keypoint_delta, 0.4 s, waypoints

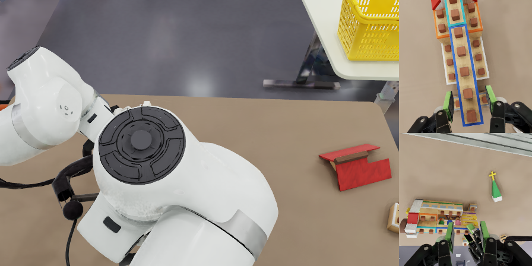R -88 534 250, -12 95 28, -98 -8 -18, 43. L -139 665 449, 49 87 -2, -5 0 -100, 53. Camera 778, 0 78 62, 100 0 0

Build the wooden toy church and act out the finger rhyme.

R500500500504500501496500499 L475468505502500505495503496
